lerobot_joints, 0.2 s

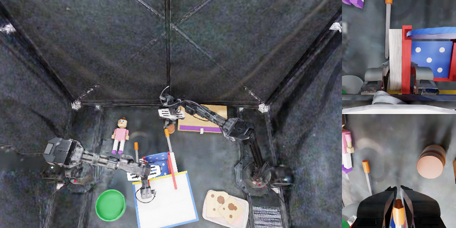R joints -36 31 -22 26 72 34, 240 18 125, -25 37 -89, 17 -89 -42, 2. L joints -7 6 14 9 75 66, -12 115 123, 15 6 -99, 23 -97 -3, 28. Camera -231 -23 1260, 43 1 -90, 2 -100 0
{"right_j1.pos": -35.8, "right_j2.pos": 31.0, "right_j3.pos": -22.1, "right_j4.pos": 26.0, "right_j5.pos": 72.3, "right_j6.pos": 34.1, "right_grip.pos": 4, "left_j1.pos": -6.8, "left_j2.pos": 5.7, "left_j3.pos": 14.0, "left_j4.pos": 9.4, "left_j5.pos": 74.9, "left_j6.pos": 66.0, "left_grip.pos": 43}

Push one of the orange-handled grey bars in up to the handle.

{"right_j1.pos": -35.6, "right_j2.pos": 29.7, "right_j3.pos": -22.2, "right_j4.pos": 26.9, "right_j5.pos": 72.1, "right_j6.pos": 33.6, "right_grip.pos": 4, "left_j1.pos": -6.8, "left_j2.pos": 5.7, "left_j3.pos": 14.0, "left_j4.pos": 9.4, "left_j5.pos": 74.9, "left_j6.pos": 66.0, "left_grip.pos": 0}
